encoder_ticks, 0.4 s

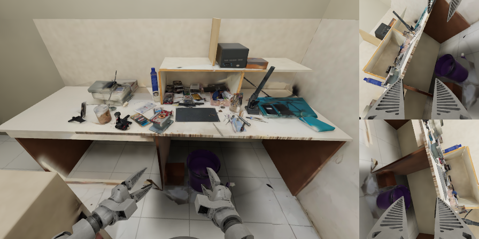R joints -75 -40 -46 -132 -51 -52 -5, 430 -100 22, 90 12 -42, 43 -26 86, 76. L joints 89 47 7 -106 32 -16 9, 437 177 16, 82 -49 -28, -46 -29 -84, 76. Base. Camera 52 25 633, 81 0 -59, 0 -100 0
1190,1598,1522,552,1469,1460,1996,76,3066,2587,2127,838,2412,1864,2155,76,0,0,2048

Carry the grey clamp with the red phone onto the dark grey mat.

1230,1521,1458,519,1336,1453,2063,68,3040,2663,2106,870,2487,1767,2209,68,0,0,2048
